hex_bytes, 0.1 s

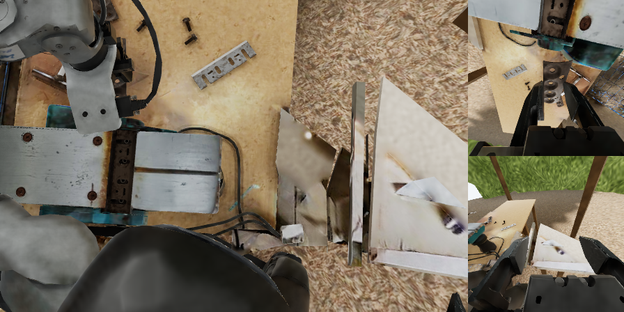R 281 530 -76, 4 26 96, 100 4 -5, 80. L -157 597 200, 4 100 0, -99 4 -14, 30. Camera 761, 0 99 16, 100 0 0

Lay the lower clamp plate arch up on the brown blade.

80080080080080080000090B8077CB7DA86B867FEA
